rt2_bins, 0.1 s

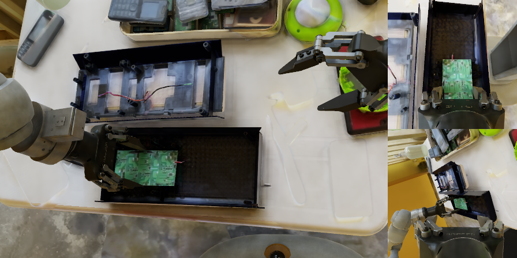R 347 -133 204, -8 87 -49, -35 -49 -80, 84. L 273 160 26, -10 -34 -93, -99 2 10, 62. Camera 150 -194 853, 21 29 -93, 4 -96 -29

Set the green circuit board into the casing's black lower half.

0 128 128 128 128 128 128 42 128 127 128 128 128 128 200
